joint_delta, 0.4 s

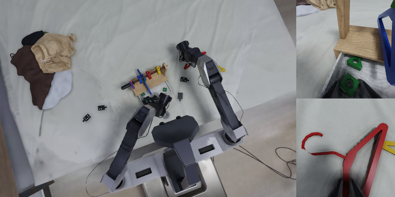R joints 5 150 -126 39 -19 53, 504 -328 16, 15 -27 -95, -75 -66 7, 9. L joints -52 149 -89 3 53 -67, 351 31 23, 59 28 -76, 43 -90 0, 30. Camera 173 82 1302, 14 -5 -99, -34 -94 0

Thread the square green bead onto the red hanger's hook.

R502480506514508483491 L486445505568495487470
